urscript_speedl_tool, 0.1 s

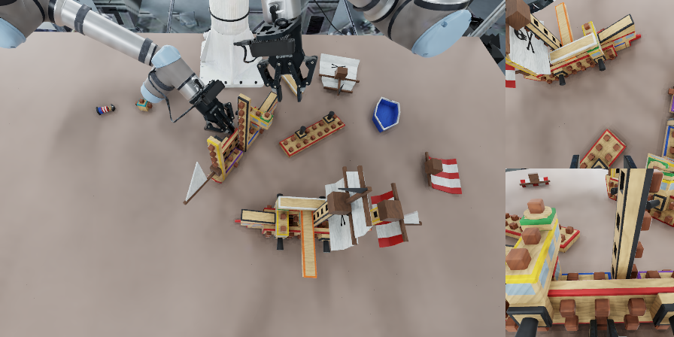R -37 682 453, 66 62 -42, -54 1 -84, 13. L 115 452 412, 24 90 -37, -90 34 26, 48. Camera 704, 4 91 42, 100 -5 0

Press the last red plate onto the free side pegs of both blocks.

speedl(in_tool([0.000, 0.000, 0.000, 0.00, 0.00, 0.00]), a=5) # right
rq_move(255) # right
speedl(in_tool([-0.084, -0.001, 0.058, 0.15, 0.06, 1.18]), a=5) # left
rq_move(116) # left
